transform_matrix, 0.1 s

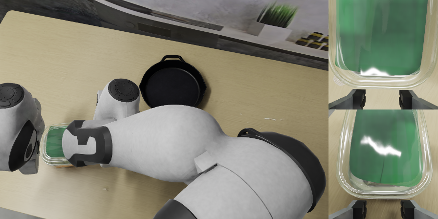R 382 247 80, -11 31 -95, 94 33 0, 39. L 321 423 96, -5 13 -99, -94 -33 0, 39. Camera 97 3 946, 43 9 -90, 21 -98 0
right matrix: -0.316 0.943 -0.107 0.382 0.892 0.333 0.305 0.247 0.323 0.001 -0.946 0.080; gripper: 0.039
left matrix: 0.329 -0.943 -0.046 0.321 -0.934 -0.332 0.133 0.423 -0.141 -0.001 -0.990 0.096; gripper: 0.039

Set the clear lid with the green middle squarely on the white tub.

right matrix: -0.322 0.941 -0.108 0.382 0.890 0.340 0.305 0.250 0.324 0.002 -0.946 0.073; gripper: 0.041
left matrix: 0.336 -0.941 -0.047 0.322 -0.932 -0.339 0.126 0.418 -0.134 0.002 -0.991 0.085; gripper: 0.041
